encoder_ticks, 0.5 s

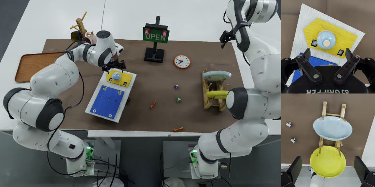R joints -2 2 -7 -84 -1 78 -10, 513 -494 370, -16 1 -99, 3 -100 -1, 88. L joints -25 -4 -9 -123 -4 121 -32, 473 178 163, 0 -4 -100, 12 -99 4, 88. Camera -168 -4 1145, 44 1 -90, 2 -100 0
2021,2071,1965,1094,2041,2930,1939,88,1768,2000,1951,650,2008,3425,1685,88

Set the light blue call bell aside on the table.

2021,2071,1965,1094,2041,2930,1939,88,1765,2027,1953,685,2041,3399,1662,88
